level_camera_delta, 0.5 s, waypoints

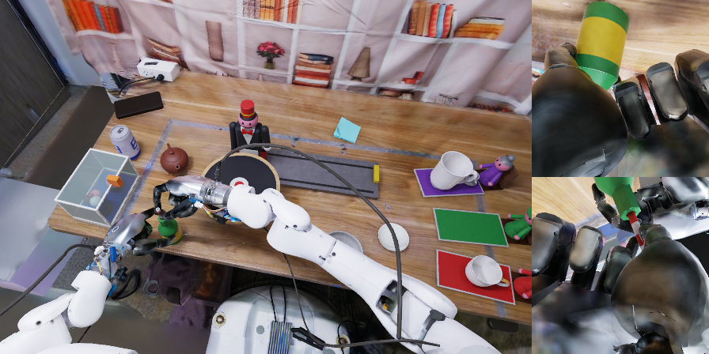R -263 730 372, -82 44 -38, 42 -1 -91, 5, tips 47 -160 232, 46 -174 232, 36 -145 142, 59 -145 137, 72 -151 118. L -263 828 371, 60 75 27, -41 -1 91, 49, tips -47 145 226, -48 207 224, -21 160 127, 2 159 126, 18 171 111. Camera 884, 0 84 55, 100 0 0

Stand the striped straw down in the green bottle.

R499504501500500500495t500500500i500500500 L495504500499499501453t500500500i500500500
